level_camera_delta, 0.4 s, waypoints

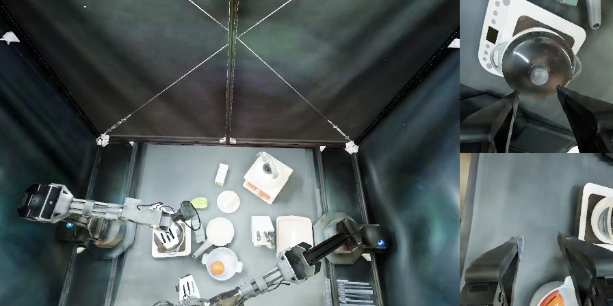R -146 1101 -15, -53 82 21, -19 -35 92, 38. L -208 1065 183, -3 100 1, 49 2 -87, 41. Camera 1225, 2 90 43, 100 -2 0

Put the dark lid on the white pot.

R500500500500500500499 L502479498500500498501
